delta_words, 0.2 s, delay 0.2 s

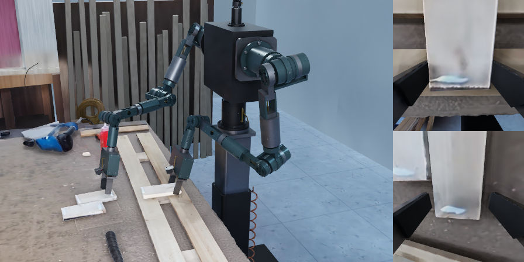R -368 840 1624, -15 96 -24, -39 17 91, 80. L -91 830 1617, -27 96 -8, -29 0 96, 75. Base. Head 0 55. Camera 878, 0 34 94, 100 0 0

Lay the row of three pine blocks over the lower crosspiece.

R right 5 down 10 near 8 tipaway 1 cw 1 L down 5 near 2 tipaway 0 open 5 E500499
